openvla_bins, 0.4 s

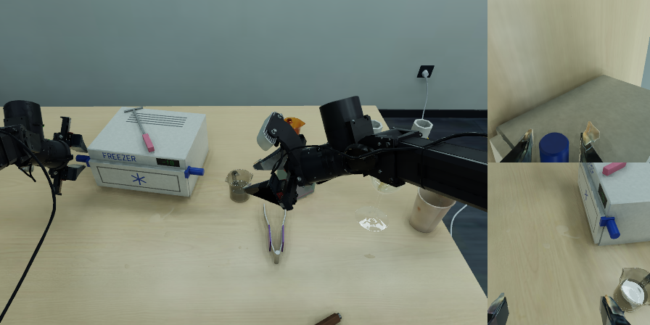R 23 27 615, -84 21 50, 28 -62 73, 65. L -388 -10 818, 12 8 99, 11 -99 6, 33. Camera 605, 0 -76 -65

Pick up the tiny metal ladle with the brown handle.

128 128 128 128 128 128 190 129 136 91 129 133 140 100
